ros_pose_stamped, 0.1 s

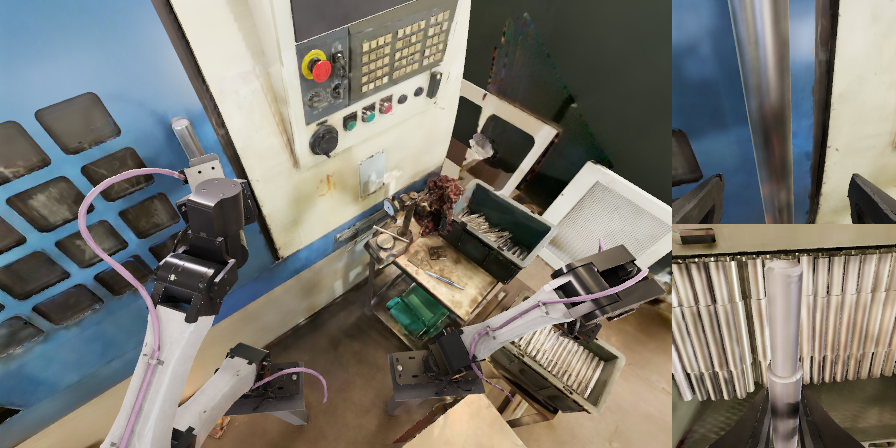R 79 -597 97, -3 -4 -100, -77 -64 5, 13. L 262 216 578, 91 29 -30, 31 -95 0, 66. Camera -145 14 1046, 56 -2 -83, -8 -100 -3
right_pose: {position: {x: 0.0788, y: -0.5967, z: 0.0967}, orientation: {x: 0.905, y: -0.424, z: -0.004, w: 0.026}}
right_gripper: {position: 0.0133}
left_pose: {position: {x: 0.2618, y: 0.2158, z: 0.5776}, orientation: {x: -0.797, y: -0.128, z: -0.583, w: 0.091}}
left_gripper: {position: 0.0657}

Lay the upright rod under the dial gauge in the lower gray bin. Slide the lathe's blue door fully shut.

right_pose: {position: {x: 0.0693, y: -0.5855, z: 0.0832}, orientation: {x: 0.913, y: -0.405, z: -0.041, w: -0.018}}
right_gripper: {position: 0.0000}
left_pose: {position: {x: 0.2503, y: 0.2206, z: 0.5821}, orientation: {x: -0.794, y: -0.143, z: -0.582, w: 0.101}}
left_gripper: {position: 0.0659}
